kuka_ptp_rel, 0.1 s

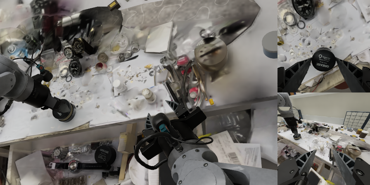R joints -81 -29 21 -135 47 6 -45, 329 -45 157, 81 41 -42, 45 -89 0, 45. L joints -6 -49 50 -71 -92 46 -17, 449 316 41, 0 0 -100, -55 -84 0, 65. Camera 99 -229 725, 42 34 -84, -6 -92 -40

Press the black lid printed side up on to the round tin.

R: GRIP(44.6)
L: PTP_REL {A1 -0.24, A2 -0.99, A3 1.99, A4 0.37, A5 -1.71, A6 -1.47, A7 0.01}
L: GRIP(53.7)
